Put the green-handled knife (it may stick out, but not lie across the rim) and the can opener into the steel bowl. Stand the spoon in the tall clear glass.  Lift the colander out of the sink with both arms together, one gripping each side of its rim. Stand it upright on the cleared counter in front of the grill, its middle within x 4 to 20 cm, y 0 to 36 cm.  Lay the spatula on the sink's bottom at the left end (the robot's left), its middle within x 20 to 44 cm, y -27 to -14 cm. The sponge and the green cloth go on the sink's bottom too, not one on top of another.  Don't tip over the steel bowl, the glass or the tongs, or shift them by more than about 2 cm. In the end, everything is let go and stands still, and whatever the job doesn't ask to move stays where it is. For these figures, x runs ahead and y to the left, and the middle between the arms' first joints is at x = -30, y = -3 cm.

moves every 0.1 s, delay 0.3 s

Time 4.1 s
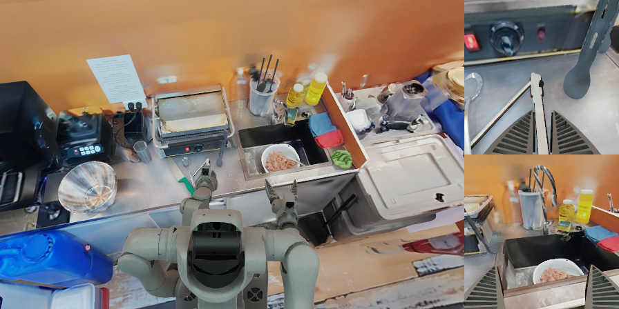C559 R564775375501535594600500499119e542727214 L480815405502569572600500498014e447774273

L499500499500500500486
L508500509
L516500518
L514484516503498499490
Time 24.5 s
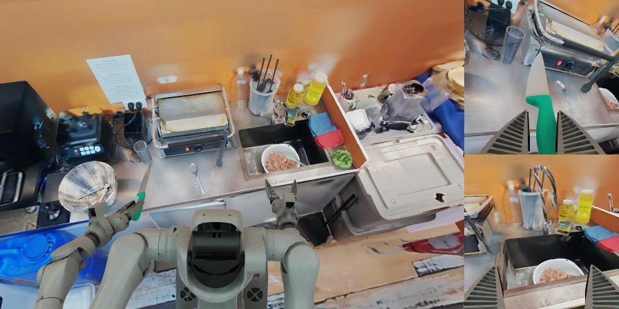C559 R564775375501535594600500499119e542727214 L407763343533561572590456497038e411662220

L470482491495502500490
L481489493497501499490e493506501
L480490494496500500490e492510499
L473484496495500501490
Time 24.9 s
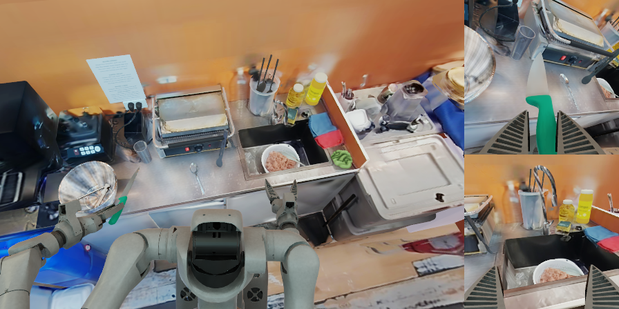C559 R564775375501535594600500499119e542727214 L393755337537567564589454497038e407658224

L468483495494500502490
L480491495496500501490e491506503
L479492496495499502490e491510501
L473485499495498503490
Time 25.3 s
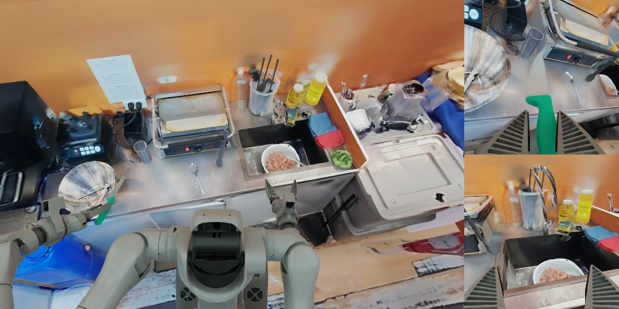C559 R564775375501535594600500499119e542727214 L382750335536571560589455499038e404658226

L467484499494498505490
L479491497495499503490e491502507
L479492499494497504490e490504506
L473488503494496506490
